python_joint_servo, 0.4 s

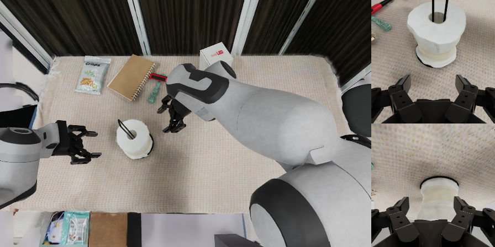R joints 5 29 15 -113 51 132 8, 537 66 112, -16 65 -74, -96 -27 -3, 72. L joints 17 11 6 -140 -57 127 98, 453 313 107, 19 -63 -75, -96 -28 -1, 72. Camera 212 -20 885, 37 0 -93, -3 -100 -1
right.servo_j([0.092, 0.507, 0.259, -1.979, 0.891, 2.311, 0.144])
right.gripper.move(0.072)
left.servo_j([0.300, 0.189, 0.108, -2.441, -1.002, 2.224, 1.712])
left.gripper.move(0.072)

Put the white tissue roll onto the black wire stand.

right.servo_j([0.081, 0.459, 0.240, -2.014, 0.848, 2.268, 0.174])
left.servo_j([0.310, 0.155, 0.121, -2.443, -0.953, 2.191, 1.669])
